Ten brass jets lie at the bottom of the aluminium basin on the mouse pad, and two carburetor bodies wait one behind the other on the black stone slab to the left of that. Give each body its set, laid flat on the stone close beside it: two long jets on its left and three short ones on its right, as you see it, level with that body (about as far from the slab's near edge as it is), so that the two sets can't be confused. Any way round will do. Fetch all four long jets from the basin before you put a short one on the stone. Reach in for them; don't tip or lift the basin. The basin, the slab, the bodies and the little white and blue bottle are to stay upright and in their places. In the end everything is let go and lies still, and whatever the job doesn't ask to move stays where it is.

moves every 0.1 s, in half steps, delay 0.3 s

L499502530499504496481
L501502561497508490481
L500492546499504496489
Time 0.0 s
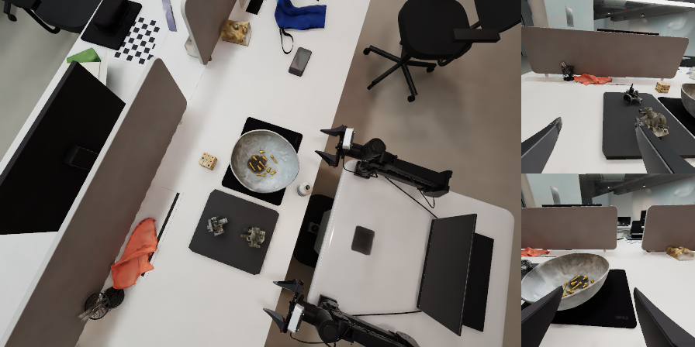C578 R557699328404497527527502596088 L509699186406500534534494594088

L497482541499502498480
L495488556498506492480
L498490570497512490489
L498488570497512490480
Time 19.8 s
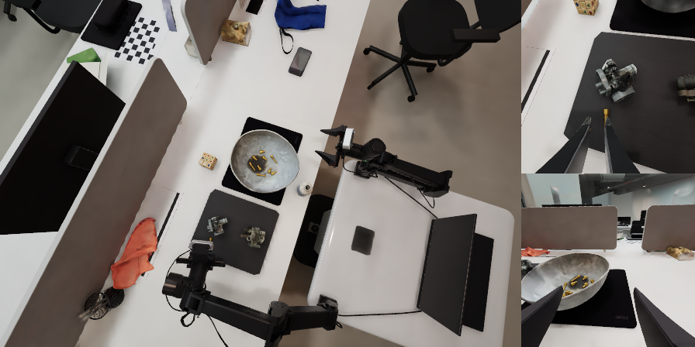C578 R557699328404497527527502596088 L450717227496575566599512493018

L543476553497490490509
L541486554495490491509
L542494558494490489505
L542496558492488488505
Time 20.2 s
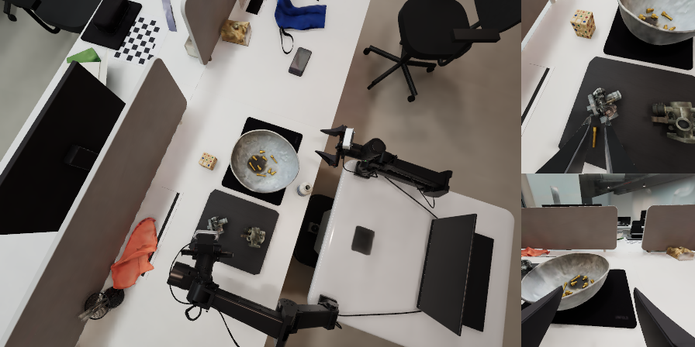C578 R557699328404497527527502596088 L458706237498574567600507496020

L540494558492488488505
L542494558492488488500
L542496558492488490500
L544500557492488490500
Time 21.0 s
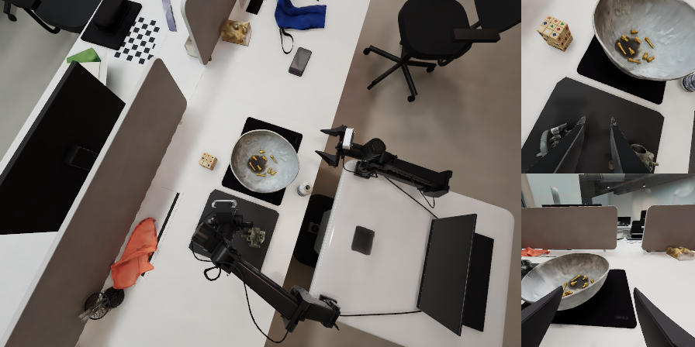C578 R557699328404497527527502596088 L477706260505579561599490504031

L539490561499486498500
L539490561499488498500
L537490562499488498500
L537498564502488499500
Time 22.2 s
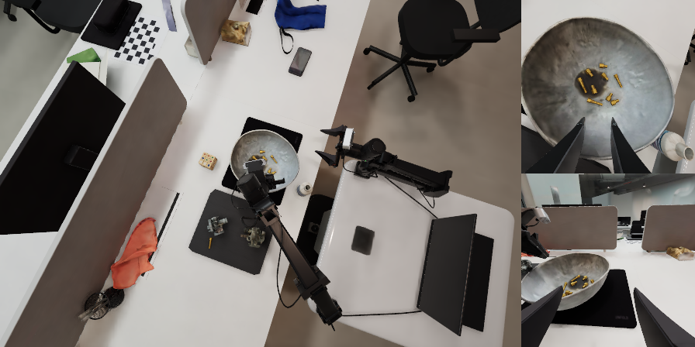C578 R557699328404497527527502596088 L503706293504579561597481518031

L524540547501490497500
L512554536500490500500
L504566530497490499500
L499538521501492502500
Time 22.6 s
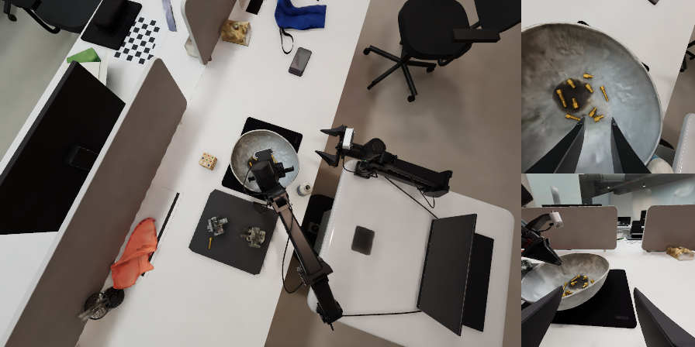C578 R557699328404497527527502596088 L513709305504578563595478521031

L500530519501492502500
L495528518501492502500
L497536518498494501500
L499536515498494501500
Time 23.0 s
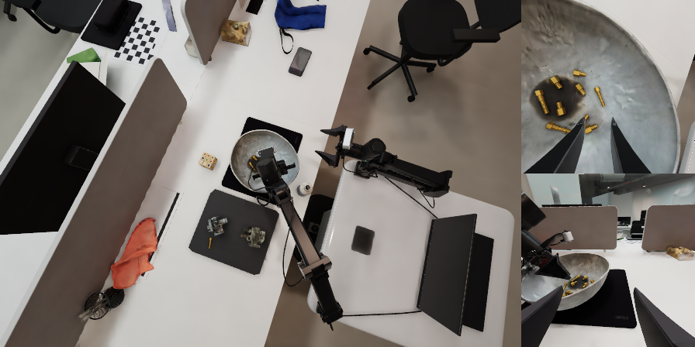C578 R557699328404497527527502596088 L516720309504579561594476525031

L496520514
L494510515501496504500
L495514512
L496516508
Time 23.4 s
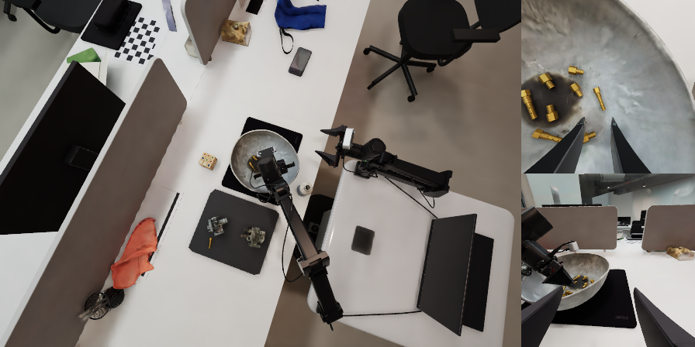C578 R557699328404497527527502596088 L517727311505580560593474527031

L497512509501496504500
L495512510501496504500
L495512510501496504500
L494506508501496504500
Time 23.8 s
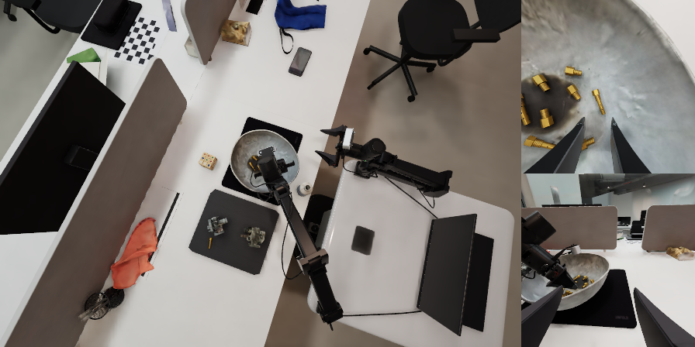C578 R557699328404497527527502596088 L517730312505580560593474527031

L492500509502496506500
L494498506502496506500
L494496506502496506500
L493494504501496504500
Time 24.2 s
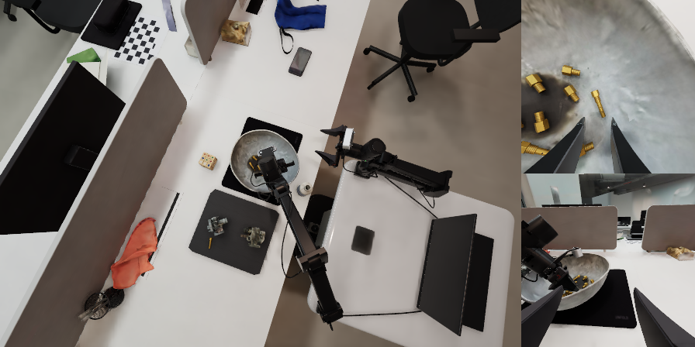C578 R557699328404497527527502596088 L517732313505580559593474527031

L493492504
L495494504
hold
hold
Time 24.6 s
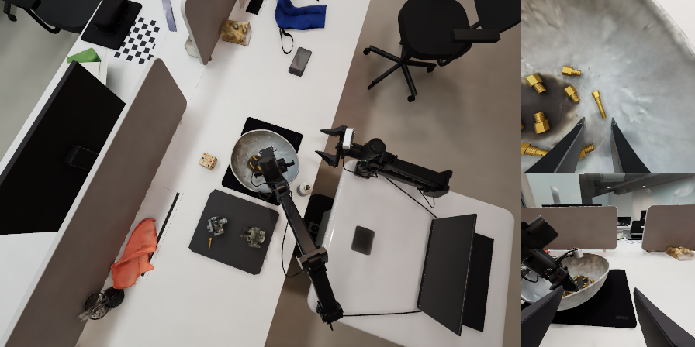C578 R557699328404497527527502596088 L517732313504580559593475528031

hold
hold
L499514509
L501526515
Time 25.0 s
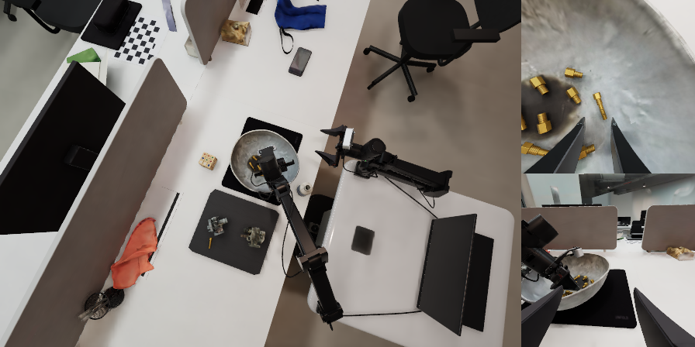C578 R557699328404497527527502596088 L516732313503580560593476529031

L502532514
L502526514
L501516515
L501512510
L502514508
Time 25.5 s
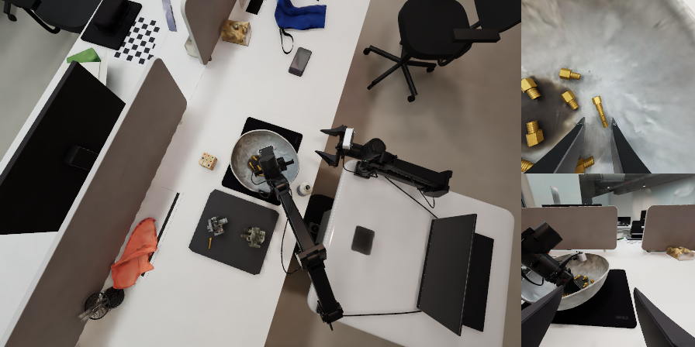C578 R557699328404497527527502596088 L517736316502580560593476529031

L502514506
L501514504
L501514502
L503510501
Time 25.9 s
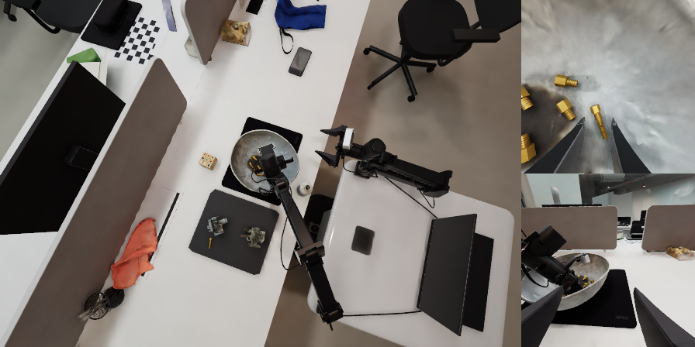C578 R557699328404497527527502596088 L516737318502580561593476528031

L503510501
L504510499497500499475
L503510497497500499475
L503508497497500499487
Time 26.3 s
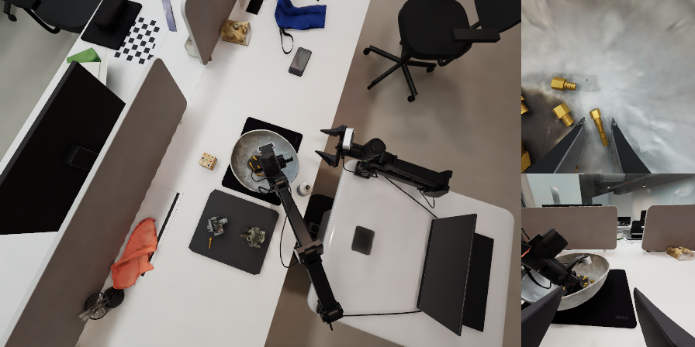C578 R557699328404497527527502596088 L516739319502579561593476528031

L503508495498500501495
L503508495497500499495
L503508495497500499495
L503508495
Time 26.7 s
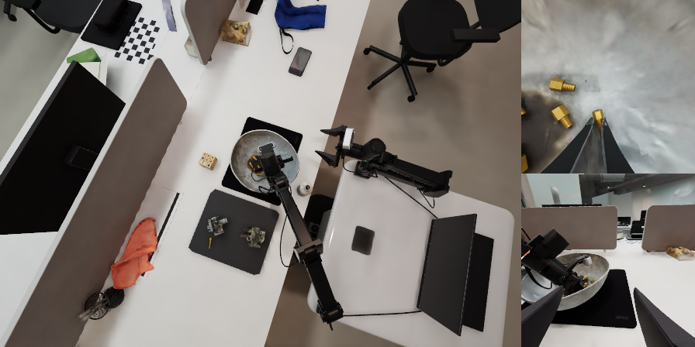C578 R557699328404497527527502596088 L516739320502579561593476529012

L501506496
L503506495
L501506496
L501506496
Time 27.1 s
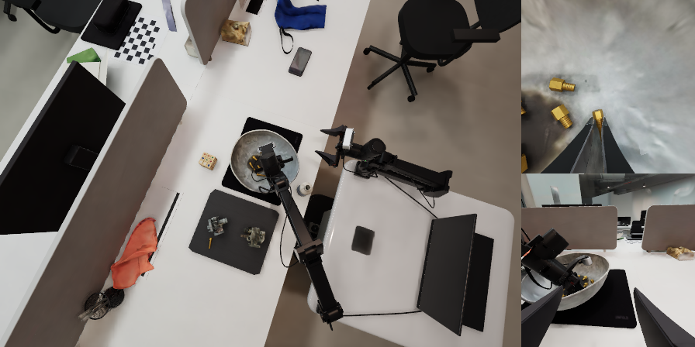C578 R557699328404497527527502596088 L516739320502579561593476529012

L501506497
L501506497
L501504497
L501506497
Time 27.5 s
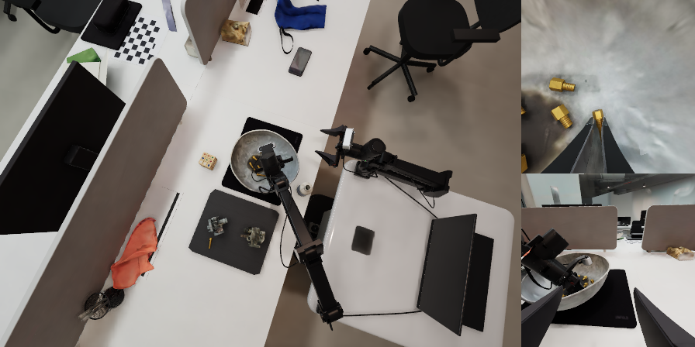C578 R557699328404497527527502596088 L516739320502579561593476529012

L499504498
hold
hold
hold
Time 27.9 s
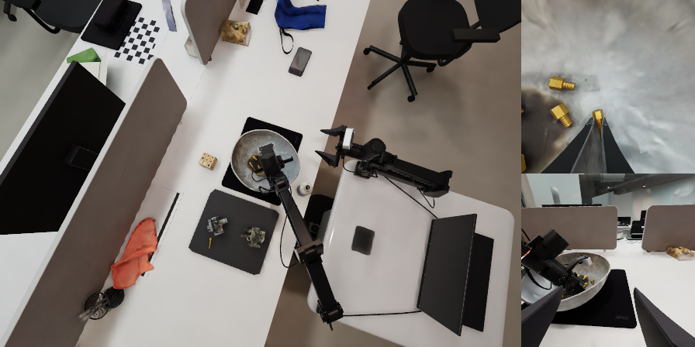C578 R557699328404497527527502596088 L517740319502579561593476529012

hold
L498474494501500502490
L496446489503502501490
L491422480506502504490
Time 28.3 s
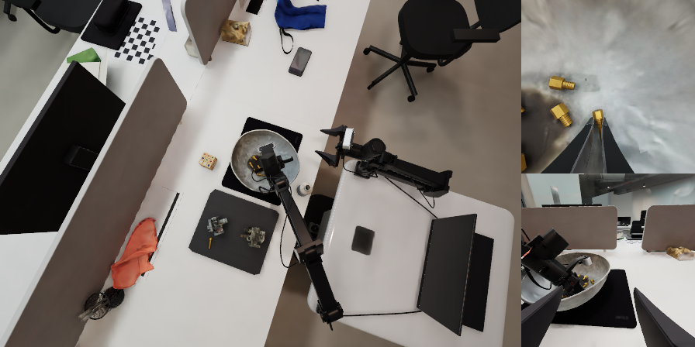C578 R557699328404497527527502596088 L517740319502580561593476529012

L484398484516502510490
L479386494523504512490
L478388497521504512490
L478396490516504512490
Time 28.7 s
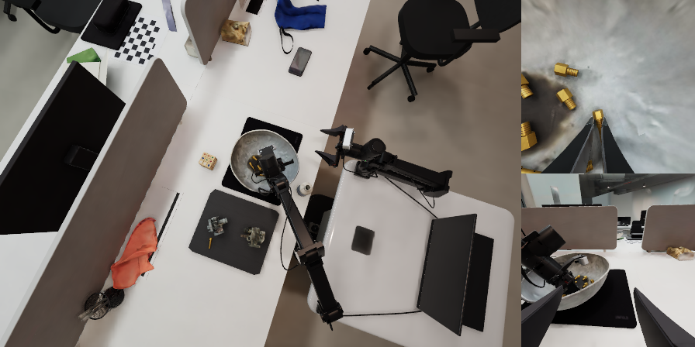C578 R557699328404497527527502596088 L517736314503582557592476530012

L480396483514506510490
L474396477514506510490
L469404468512506511490
L467412464510506511490
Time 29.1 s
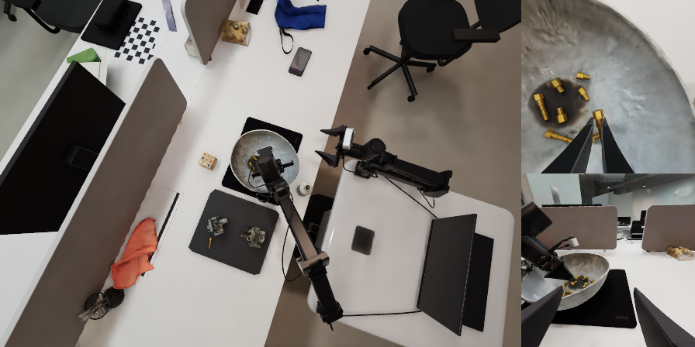C578 R557699328404497527527502596088 L514724311501580560594478528012

L465430457509506510490
L462448449507508508490
L458458448507508508490
L455464447505508509490
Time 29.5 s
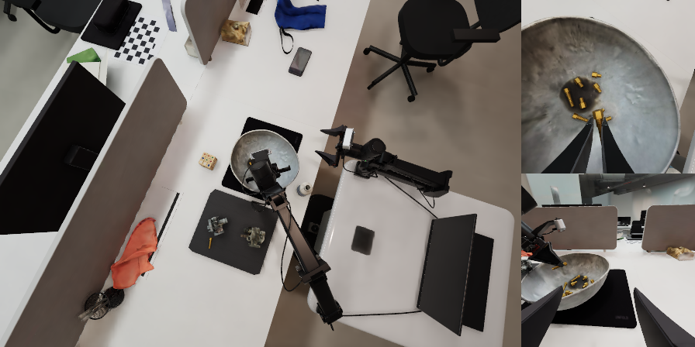C578 R557699328404497527527502596088 L508712303499580561595482525012

L457464447505508509490
L459466446505508509490
L459468446506508511490
L457468447508510510490
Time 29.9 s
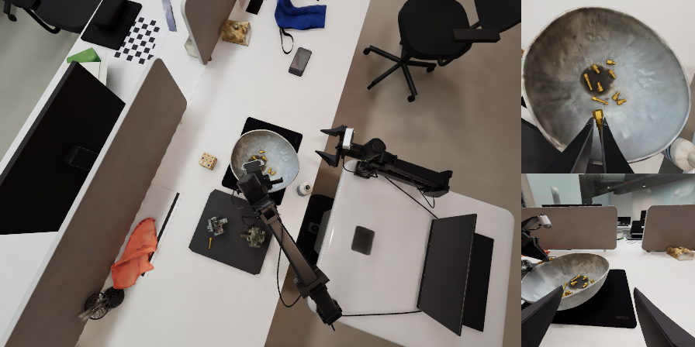C578 R557699328404497527527502596088 L500710291500581558596484524012

L458468448508510512490
L457468447510510511490
L457468447511510513490
L458468448511510513490
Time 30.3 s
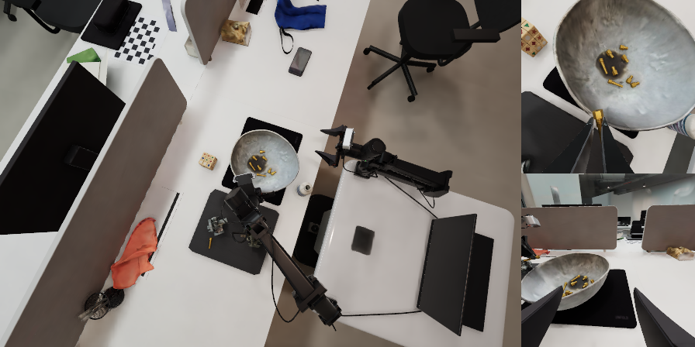C578 R557699328404497527527502596088 L494709280500583556597486521012

R484502495498498492481 L455470447511508513490
R467504488494496483481 L457470447511510513490
R460496488496496482488 L457470447511510513490
R465490490497498484479 L457470447511510513490
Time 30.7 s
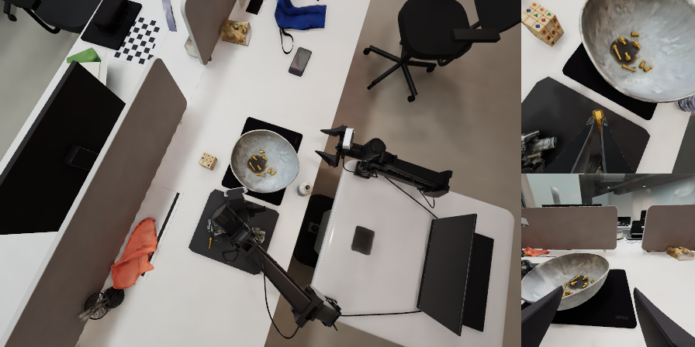C578 R557699328404497527527502596088 L486709267499583556598489518012

R468494492496498480480 L457472447511510513490
R468496492495496478489 L457472447509510514490
R470504491494496477479 L457472447509510514490
R474506490494496475480 L455472447509510516490
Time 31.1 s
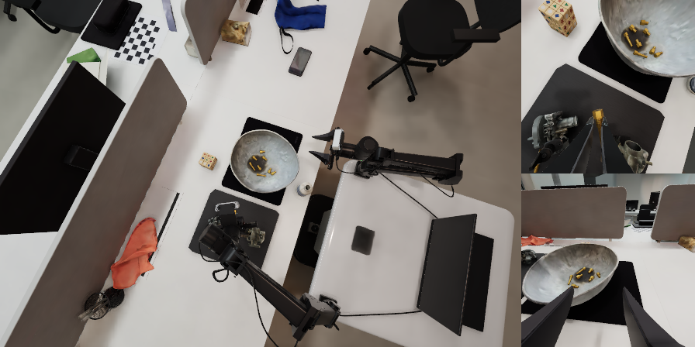C578 R550701324403513522522502597056 L477709253498582557599492514012

R476506491496496474489 L456476449511510513490
R476504491496496474500 L455482447508510512490
R476506491496494474500 L455482447508510512490
R478506490496494474500 L457484447508508512490
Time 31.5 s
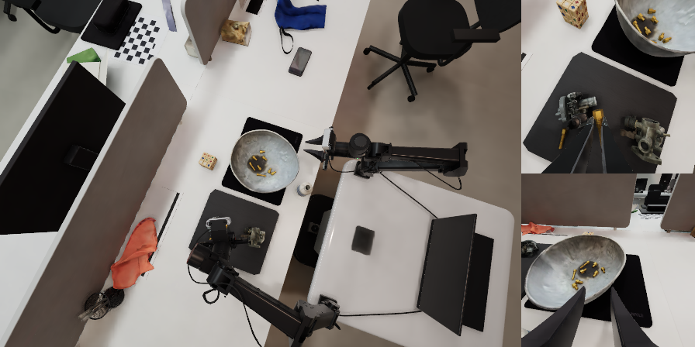C578 R544701322406528518519502598031 L469708241497582557599496511012

R477508488496494474500 L460502454508508512490
R476506485496494474500 L464522461508508512490
R479508488496494474500 L467528469508508512490
R479508488496494474500 L472538484509508514490
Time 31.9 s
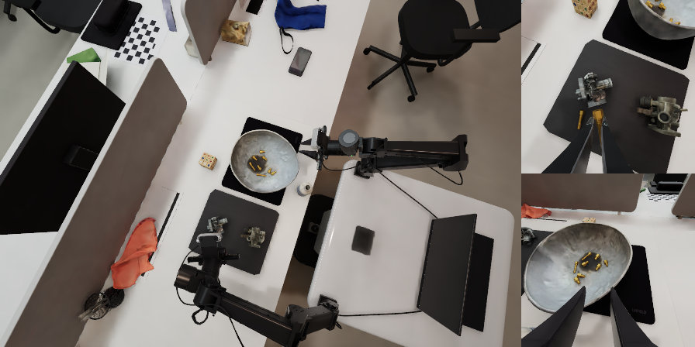C578 R539702321411544514517502599031 L462709229496581558600499508011

R479508488498494473500 L477548499509508516490
R479506486498494473500 L479552507509508516490
R477506487497492472500 L477546514509506516490
R477508487496492470500 L476542518509506516490
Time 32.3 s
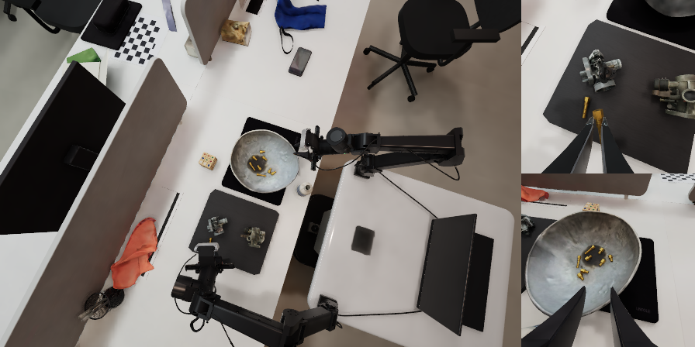C578 R534703319419558510514502599031 L458719222497581558600500505011

R481508487498494473500 L479536519508504512490
R481508485500494473500 L480520521508504512490
R478506484500494475500 L482508523508502512490
R481506485499494477500 L484504522508502510490
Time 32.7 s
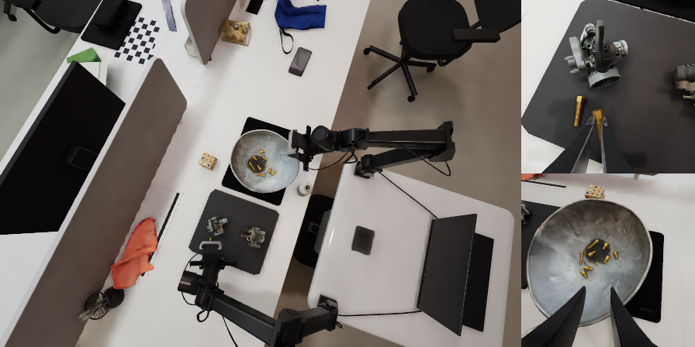C578 R529704317428570506510502599031 L458731222497581559600502503011

R489506491498496482500 L485498519508502510490
R491504492499496485500 L486492515507502508490
R493504492501496489500 L488494514505500509490
R493502492501496489500 L487494513504500507490
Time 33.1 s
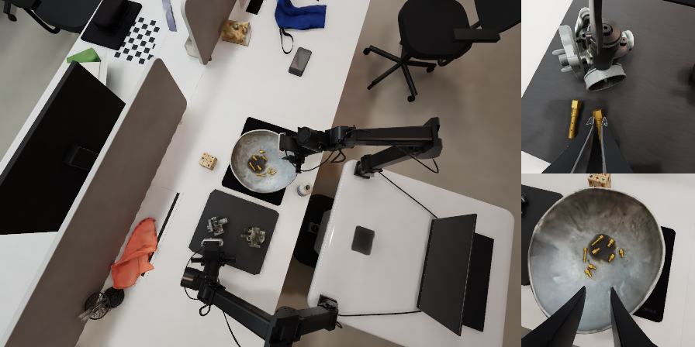C578 R524705314440580503507502600031 L457737224496580560600504502011

R491502492499498490500 L487494513504502507491
R491502492499498492500 L487494511502502508493
R496502493499498492500 L489494510502500508493
R501500496500498494500 L490494509502500508512
